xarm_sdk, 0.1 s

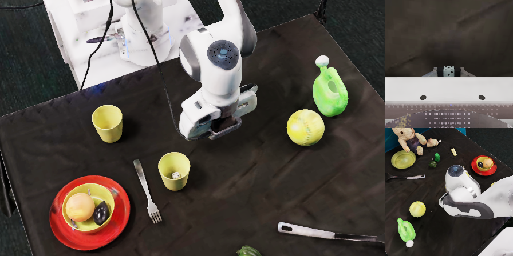R 472 16 60, 0 -1 -100, -9 100 -1, 15. Camera 1083 -324 1126, -50 22 -84, 40 91 0
arm.set_servo_cartesian([471.9, 16.3, 59.8, -179.7, 0.1, -174.6])
arm.set_gripper_position(161)

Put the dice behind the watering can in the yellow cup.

arm.set_servo_cartesian([463.6, 15.3, 73.1, -179.9, -0.1, -174.7])
arm.set_gripper_position(96)
